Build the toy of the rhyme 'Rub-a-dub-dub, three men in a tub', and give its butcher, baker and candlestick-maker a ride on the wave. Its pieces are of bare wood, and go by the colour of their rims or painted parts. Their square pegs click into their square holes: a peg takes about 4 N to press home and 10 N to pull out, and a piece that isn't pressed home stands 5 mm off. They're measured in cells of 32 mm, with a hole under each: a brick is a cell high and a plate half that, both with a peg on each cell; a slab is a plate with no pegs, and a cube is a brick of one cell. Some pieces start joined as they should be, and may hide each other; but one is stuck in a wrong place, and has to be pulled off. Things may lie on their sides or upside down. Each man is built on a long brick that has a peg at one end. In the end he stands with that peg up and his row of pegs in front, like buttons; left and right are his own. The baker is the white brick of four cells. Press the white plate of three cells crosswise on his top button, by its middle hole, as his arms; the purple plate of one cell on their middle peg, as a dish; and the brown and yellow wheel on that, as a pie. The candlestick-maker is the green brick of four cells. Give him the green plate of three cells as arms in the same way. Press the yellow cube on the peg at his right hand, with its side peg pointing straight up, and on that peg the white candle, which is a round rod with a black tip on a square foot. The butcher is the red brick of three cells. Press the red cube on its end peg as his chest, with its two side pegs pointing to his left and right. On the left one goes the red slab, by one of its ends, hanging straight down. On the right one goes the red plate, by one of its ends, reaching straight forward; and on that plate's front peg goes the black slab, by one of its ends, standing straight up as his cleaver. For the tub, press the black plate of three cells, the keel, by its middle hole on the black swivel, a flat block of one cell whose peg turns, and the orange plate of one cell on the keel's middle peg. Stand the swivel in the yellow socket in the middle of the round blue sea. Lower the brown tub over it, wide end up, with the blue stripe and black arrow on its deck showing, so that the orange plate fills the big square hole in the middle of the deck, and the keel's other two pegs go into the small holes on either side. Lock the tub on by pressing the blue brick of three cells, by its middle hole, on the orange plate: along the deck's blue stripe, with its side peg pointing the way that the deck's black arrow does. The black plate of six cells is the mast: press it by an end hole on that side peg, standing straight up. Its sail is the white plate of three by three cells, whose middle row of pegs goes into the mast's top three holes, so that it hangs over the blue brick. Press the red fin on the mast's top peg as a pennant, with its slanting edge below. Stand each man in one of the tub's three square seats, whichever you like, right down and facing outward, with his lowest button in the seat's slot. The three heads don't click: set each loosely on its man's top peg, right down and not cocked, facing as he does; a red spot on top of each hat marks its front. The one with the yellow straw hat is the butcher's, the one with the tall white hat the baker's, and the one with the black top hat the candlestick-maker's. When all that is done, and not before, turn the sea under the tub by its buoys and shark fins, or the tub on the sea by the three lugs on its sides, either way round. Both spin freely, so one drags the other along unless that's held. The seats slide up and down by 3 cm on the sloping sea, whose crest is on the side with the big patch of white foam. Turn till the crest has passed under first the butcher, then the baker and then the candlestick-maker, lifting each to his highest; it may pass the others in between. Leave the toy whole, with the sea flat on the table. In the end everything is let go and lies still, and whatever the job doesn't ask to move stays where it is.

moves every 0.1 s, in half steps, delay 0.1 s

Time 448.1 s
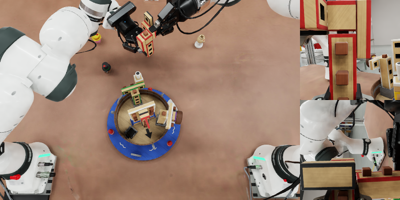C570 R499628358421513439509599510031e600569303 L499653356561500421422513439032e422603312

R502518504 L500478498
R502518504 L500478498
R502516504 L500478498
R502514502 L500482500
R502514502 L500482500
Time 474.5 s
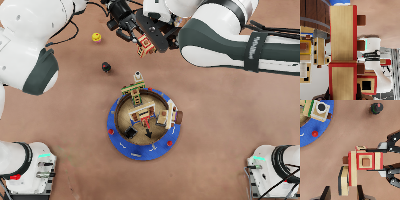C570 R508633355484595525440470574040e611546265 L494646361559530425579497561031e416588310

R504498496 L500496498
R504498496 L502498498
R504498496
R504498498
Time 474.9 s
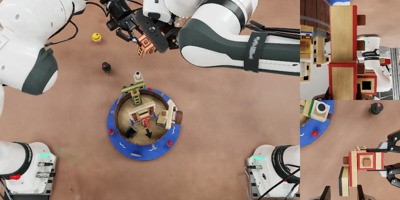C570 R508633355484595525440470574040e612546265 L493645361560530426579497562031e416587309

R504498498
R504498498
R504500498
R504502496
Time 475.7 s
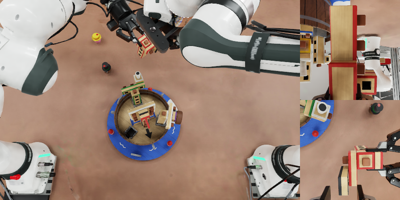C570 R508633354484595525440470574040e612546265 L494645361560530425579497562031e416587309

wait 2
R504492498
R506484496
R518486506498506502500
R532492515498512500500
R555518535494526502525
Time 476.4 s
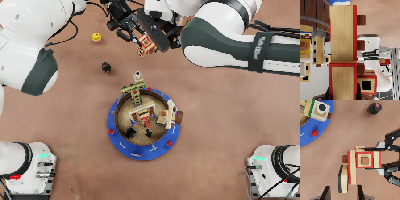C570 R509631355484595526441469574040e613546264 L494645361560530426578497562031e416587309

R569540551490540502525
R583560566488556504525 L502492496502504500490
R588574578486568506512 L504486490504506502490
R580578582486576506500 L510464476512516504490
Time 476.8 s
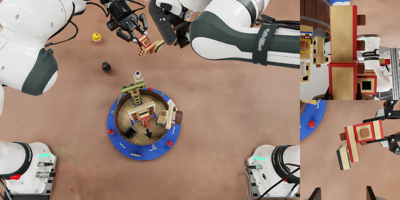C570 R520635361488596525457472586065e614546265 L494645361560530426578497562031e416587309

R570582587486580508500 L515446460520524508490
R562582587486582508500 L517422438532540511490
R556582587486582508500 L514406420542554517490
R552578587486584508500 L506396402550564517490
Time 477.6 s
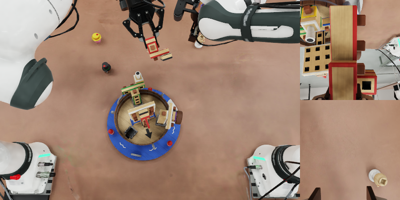C570 R545656381501598518537483591066e610550278 L500622339525559423597487522031e419577296

R550578585482584510500 L439458359552572499490
R554584589480584510500 L423468358544574495490
R556588591480584510500 L413476358538574491490e431394337
R556590591482578508500 L397486366530578489490e399396358
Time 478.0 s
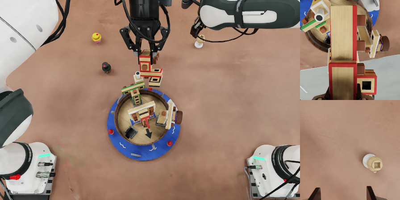C570 R556667392502599511572491569066e607555287 L494614318498579439597487481031e418565277

R554592591484572508500 L387494374526582489490
R542588579486558506500 L382500392518586492490
R531582569488548506500 L382502404512588496490
R515576554490532506500 L392502424504588502490
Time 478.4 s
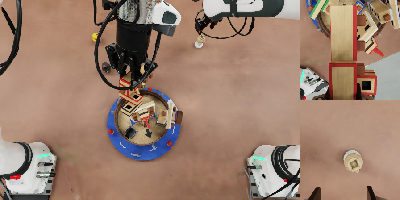C570 R567679403502600504591496541066e605562297 L480612299479587456581491442031e404553259

R503572540492522506500 L403502440500590506490
R493560528494514504500 L421502458498588514490
R486550522496510504500 L433500469500588522490
R484534520496506506500 L447498475505588530490
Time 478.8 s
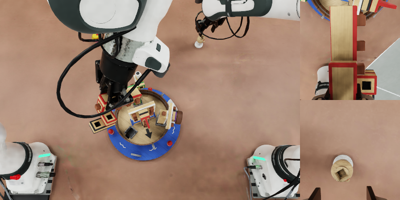C570 R570687406503600501595497531066e603568303 L467612288460586468550492414031e391547259

R482522520498504506500 L458496479509588536490
R484516520498504506500 L470498481515586542490
R484514518498504506500 L480498484519584546490e566532405
R484514518498504506500 L490500484523582550490e564536397
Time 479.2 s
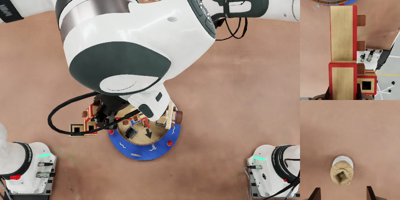C570 R570689406503600501595497530066e603569304 L460613282439579489511495401031e393548254

R486516516498504506500 L494500482527580551490
R488516516 L500502480531580553490
R492514512 L504502476531578553490
R494508506 L508508476533576553490
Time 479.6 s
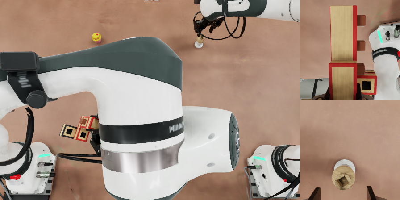C570 R569690408501600500596499529066e602570305 L458616276426563523471502404031e398551242

L509512474537574551490
R498496496 L518524482539570547490
R500492494 L526536487539566543490
R502494494 L538552501539564541490
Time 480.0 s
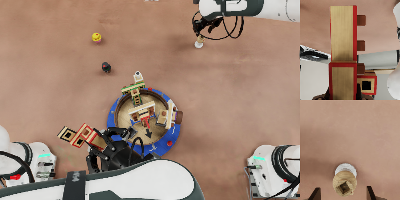C570 R568692409500600500596500528066e602572307 L458621269429541557439504421031e400555231

R502494492 L546562513541564541490
R504494492 L552564521541560537490
R504494492 L556562521541554533490
R502494494 L558548521535544527490e520564418
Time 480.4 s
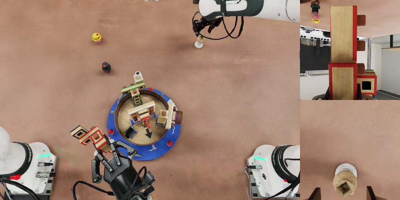C570 R568692409500600500596500528066e602572307 L461633268444520580418502442031e401560221

R502494494 L560536523530536523490e521562428
R502496496 L565524531524526518490
R502498496 L569518541518520512490
R502500496 L567514545514514508490
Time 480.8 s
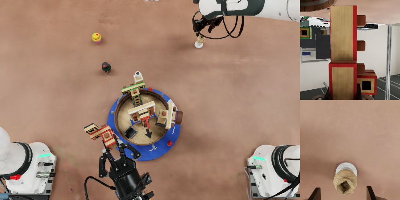C570 R568691409500600500596500529066e602572307 L465643271455507589411500455031e404566213

R504502496 L567512549510510506490
R504502496 L561506543510508506490
R502502496 L559500533510508506490
L552492519510508508490
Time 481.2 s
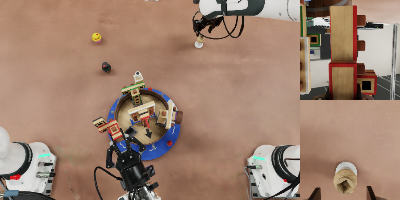C570 R568691409500600500596500529066e602572307 L469647277456506590410501456031e407570212

L546486509510508508490
L542484503510508508490
L540484501510510506490
L538484501510508506490
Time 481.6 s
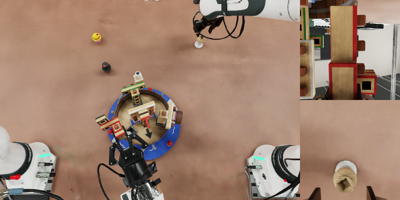C570 R568691408500600499596500529066e603571306 L471648278456506590410500456031e409571212

L538484503510508506490
L532486501510508506490
L522490502508504504490
L510494502
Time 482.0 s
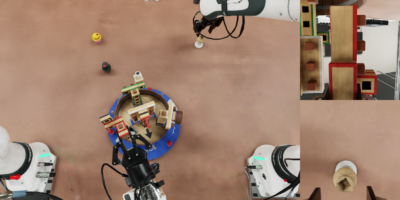C570 R568691408500600499596500529066e603571306 L475647278459502591409500459031e409573210

L502496502
L498494502
L494494500
L494494500
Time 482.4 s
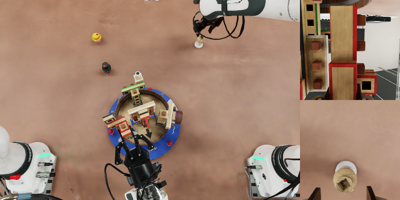C570 R568691408500600500596500529066e603571306 L476647279460500592408500460031e410575209

L494496498
L494498498
L494498500
L496500500
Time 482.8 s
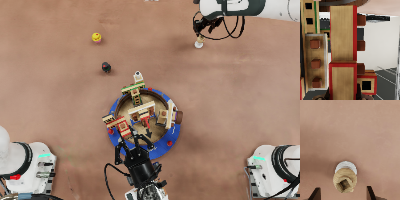C570 R568691408500600500596500529066e603571306 L476646279459499591409500459031e411575209

L496500500
L496500500
R500512502 L498506502
R502522502 L500514506
R500544504 L502526508
R500560504 L504536512
R500558506 L504536510
R500558508 L504546508498498500490
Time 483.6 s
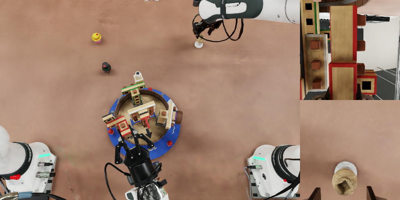C570 R568695408500600500596500529066e602572307 L476647279459500591409500459031e411575210

R498550510 L504550506
R498536510 L504548504
R498530510 L504546502500492498490
R498526510 L504544500500486498490
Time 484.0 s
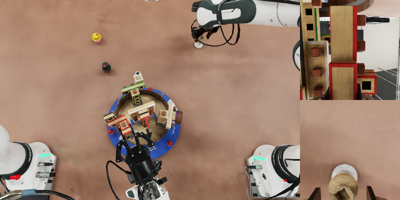C570 R569701408501600500596499529066e601575309 L476649281459500591409498459031e412576210

R496520510 L504542498500480496490
R496516510 L506538496500476498490
R496512510 L506534494502474500490
R498510510 L508534492502474500490
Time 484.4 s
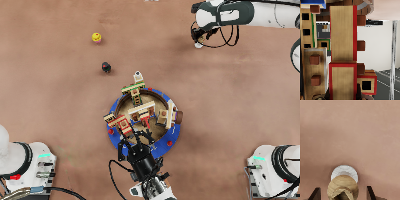C570 R569703407501600500596499529066e601576309 L476652281452502588412499452031e416579210

R498510512 L508532492502474500490
R498510512 L508532492502476500490
R496508510 L506532492502476502490
R496504510 L506532492502476502490
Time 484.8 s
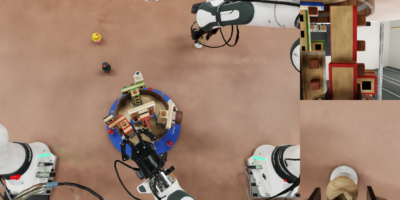C570 R569704408500600500596500529066e601576310 L476653282443502582418499443031e421584211

R496502506 L506532492502474502490
R496498502 L506532492502476500490
R498498500 L508532492500478500490
L508532492500480500490
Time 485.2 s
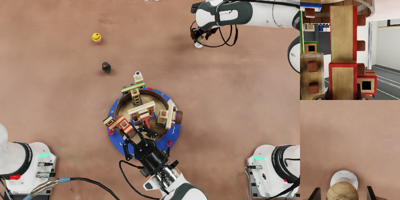C570 R568705409500600500596500529066e601578311 L476654282435501576424500435031e425589213

R502498496 L508530492500480502490
R502498496 L506530492500480502490
R502498496 L506530494500482502490
R502498496 L506532494500484500490
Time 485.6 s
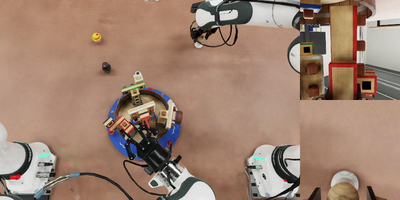C570 R568704409500600501596500529066e601578311 L476654282429501570430499429031e429593215

R502498496 L506530494500488500490
R502498496 L506528492500492500490
R502498496 L504526492
L502526490
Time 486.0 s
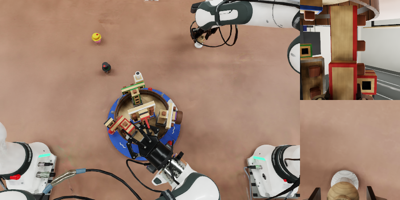C570 R568705409500600500596500529066e601578311 L477655282426501567433500426031e431596216

L502526492
L502522496
L502516500
L502508502
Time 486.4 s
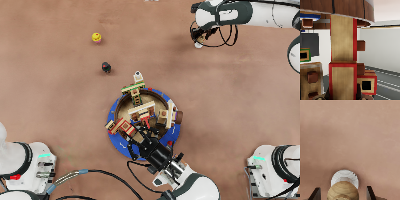C570 R568705409500600500596500529066e601578311 L477658281425501566434499425031e432598216

hold
L500494500
L500492500
L498494500
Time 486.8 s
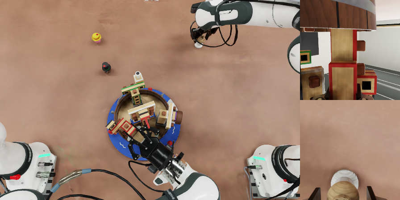C570 R568705409500600500596500529066e601578311 L477659281425500566434499425031e433600216

L498496500
L496498498
L496498498
L496498498
L496498498
L496498498
L496498498
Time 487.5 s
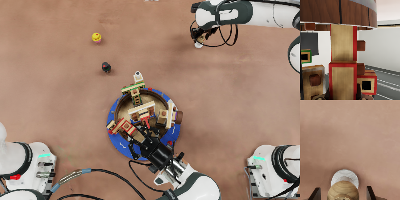C570 R568704409500600500596500529066e601577311 L478658281424501566434499424031e433600216

L496502500
L496506500
L496510502
L496512502
L498510504
L498510504
L498510504
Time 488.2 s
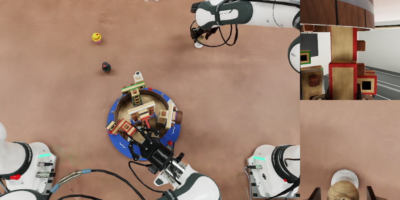C570 R568704409500600500596500529066e601577311 L478659281424501565435499424031e433600216

L498510504
L498512504
L498512504
L500512504
L502510504
L504508504
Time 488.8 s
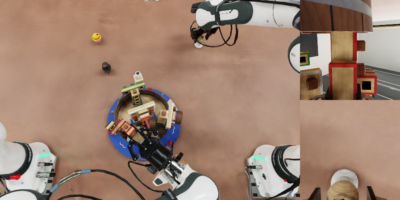C570 R568704409500600500596500529066e601577311 L477660281424501565435498424031e433600216

L504508504
L504508504
L504508504
L502508502
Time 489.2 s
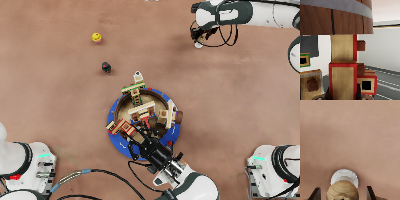C570 R568704409500600500596500529066e601577311 L477660281425501566434498425031e433600216

L502506502
L502506502
L502506502
L502510500
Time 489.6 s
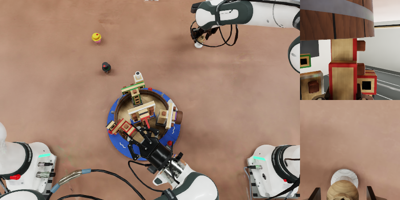C570 R568704409500600500596500529066e601577311 L477661281425501566434499425031e433600216

L502510500
L502512498
L504512498
L504514498
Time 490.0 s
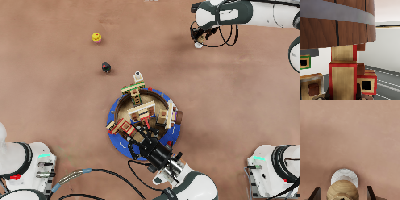C570 R568704409500600500596500529066e601577311 L477662281425501566434500425031e433601216

L504516498
L504516498
L504516498
L504516498
L504516498
L504516498
L504514498
L502506498
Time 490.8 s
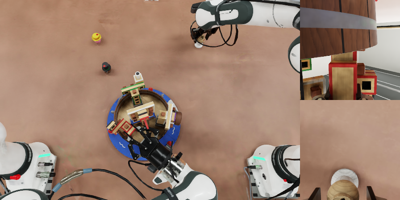C570 R568704409500600500596500529066e601577311 L477664281425501566434499425031e433602216

L502492496
L502484496
L502480496
L500480496
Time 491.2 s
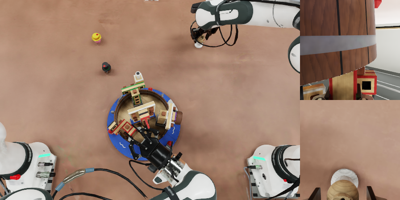C570 R568704409500600500596500529066e601577311 L477666281425501566434499425031e434604216

L498482498
L498486500
L498490502
L498492502
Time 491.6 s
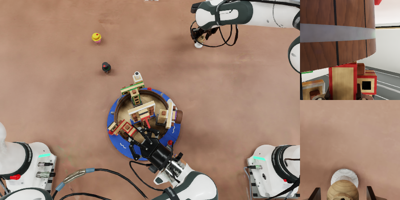C570 R568704409500600500596500529066e601577311 L478664281424501565435500424031e434603216

L498494502
L498496502
L498498502
hold
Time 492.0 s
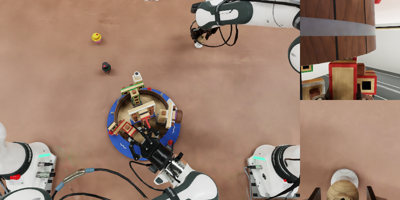C570 R568704409500600500596500529066e601577311 L478664281424501565435500424031e434603216

hold
hold
hold
hold
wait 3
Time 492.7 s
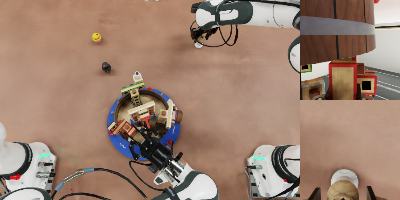C570 R568704409500600500596500529066e601577311 L477664281424501565435499424031e434603216

hold
hold
hold
hold
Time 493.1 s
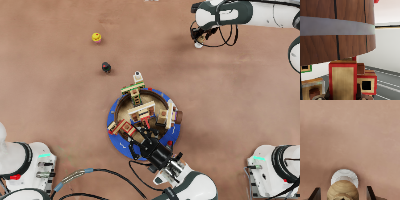C570 R568704409500600500596500529066e601577311 L477664281425501566434499425031e434603216

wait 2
L502508500
L502514500500498500490
L502514498
L502520498
L502526500
L502526500
L502528500
L502528500
L502526498
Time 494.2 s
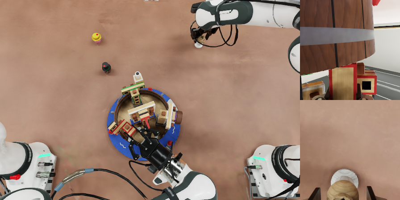C570 R568704409500600500596500529066e601577311 L477665281425501566434498425031e434603216

L502524498
L502522498
L502520498
L502520498
L502520498
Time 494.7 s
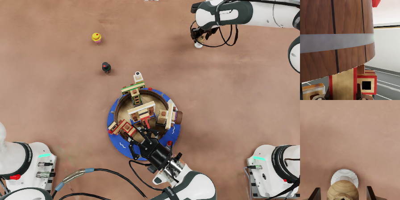C570 R568704409500600500596500529066e601577311 L477666281425501566434498425031e434603216

L504518496
L504514496
L502508494
L502502494
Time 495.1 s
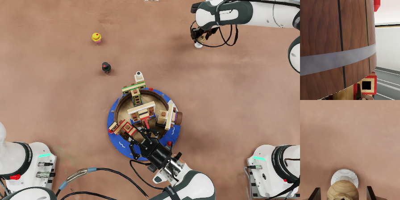C570 R568704409500600500596500529066e601577311 L477668281425500566434498425031e435606216

L502502496
hold
hold
hold
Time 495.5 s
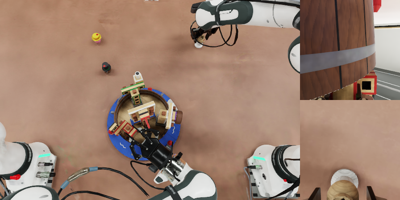C570 R568704409500600500596500529066e601577311 L478668281424500565435499424031e435606217

hold
hold
R500500500500500500460 L498500500
R500500500500500500460 L496498500
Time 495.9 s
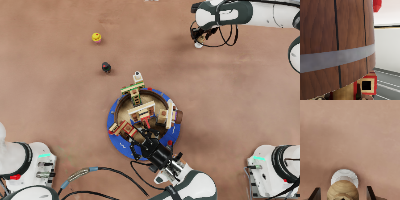C570 R568704409500600500596500529065e601577311 L478668281424500565435499424031e435606217

R500500500500500500460 L496498500500500500516
R500500500500500500460 L496498500500500500516
R500500500500500500460 L496498500500500500516
R500500500500500500460 L498496502500502500510
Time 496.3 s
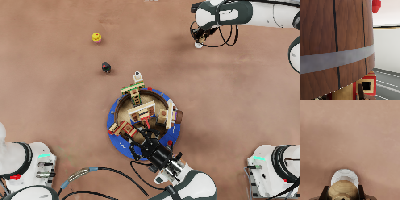C570 R568704409500600500596500529042e601577311 L478668281424501565435499424042e435606217

R500500500500500500460 L500494504
L500494504
L500494504
L500494504
L500492506
L498492506
L498492506
L498492506
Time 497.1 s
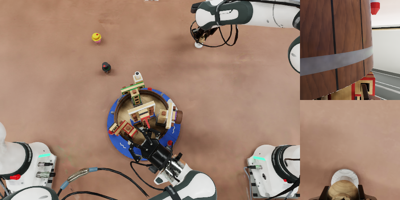C570 R568704409500600500596500529042e601577311 L478669280424501565435499424047e435606217

L498492504
R500494500 L504494498
R500488500 L508494494
R500474500 L514496488
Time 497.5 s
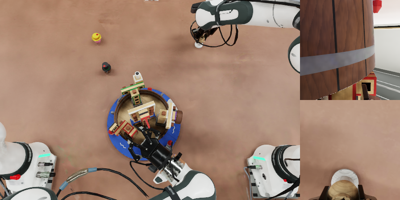C570 R568704409500600500596500529042e601577311 L477668281424500565435500424047e435606216

R500462500 L520496484
R502460498 L528498477
R504464496 L531498473
R506474492 L527498475
